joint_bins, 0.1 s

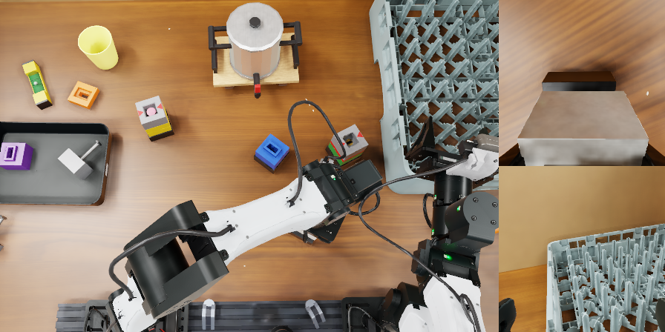R joints -17 48 10 36 -4 4, 307 -329 225, 98 -21 -4, -22 -97 -9, 93. L joints -61 116 86 -58 0 -32, 181 -93 67, 1 -4 -100, -49 -87 3, 52. Camera 33 24 898, 30 0 -95, -1 -100 -1

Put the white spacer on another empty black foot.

128 128 128 128 128 128 255 128 128 127 129 128 128 115
